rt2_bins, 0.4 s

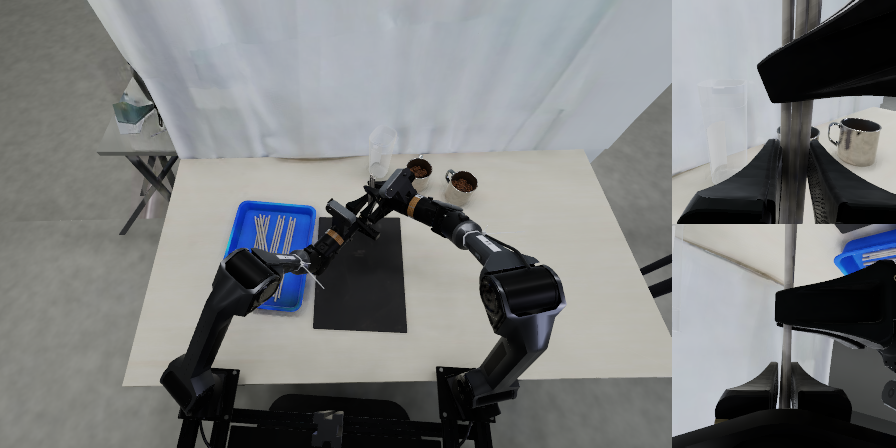R 457 -90 208, 63 68 -36, -75 65 -8, 9. L 451 -91 154, 75 -65 7, -66 -75 0, 17. Camera -39 -18 928, 48 2 -88, 0 -100 -2

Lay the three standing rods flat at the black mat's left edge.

0 125 125 130 128 128 128 143 128 128 131 128 128 128 228
